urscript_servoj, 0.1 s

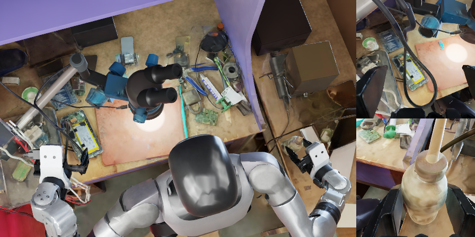R joints 53 -25 -30 5 37 -24 61, 59 -302 74, 85 28 -45, 31 -95 -1, 40. L joints 34 67 99 -35 -66 86 -52, 165 276 265, 75 -30 -59, -36 -93 1, 81. Camera -104 81 1288, 26 -7 -96, -27 -96 0
servoj([0.9292, -0.4427, -0.5271, 0.0928, 0.6537, -0.4253, 1.0631]) # right
rq_move(128) # right
servoj([0.5890, 1.1636, 1.7259, -0.6071, -1.1587, 1.4941, -0.9163]) # left
rq_move(0) # left

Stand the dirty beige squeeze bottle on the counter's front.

servoj([0.9120, -0.4519, -0.5470, 0.1558, 0.6687, -0.4259, 1.0803]) # right
rq_move(255) # right
